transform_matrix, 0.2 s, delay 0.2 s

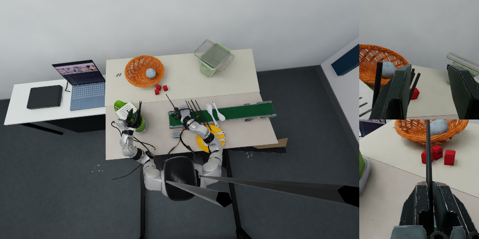R 385 -7 156, 80 51 -31, 50 -86 -13, 5. L 364 216 251, 92 -34 17, -38 -85 35, 35. Camera 53 -4 987, 30 -2 -95, -12 -99 -1
right matrix: 0.334 0.496 0.802 0.385 0.052 -0.859 0.510 -0.007 0.941 -0.128 -0.313 0.156; gripper: 0.005
left matrix: -0.029 -0.381 0.924 0.364 0.391 -0.855 -0.341 0.216 0.920 0.352 0.174 0.251; gripper: 0.035

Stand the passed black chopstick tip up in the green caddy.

right matrix: 0.161 0.582 0.797 0.394 -0.048 -0.802 0.595 0.033 0.986 -0.134 -0.101 0.189; gripper: 0.000
left matrix: 0.148 -0.544 0.826 0.395 0.585 -0.626 -0.516 0.178 0.798 0.560 0.226 0.256; gripper: 0.036
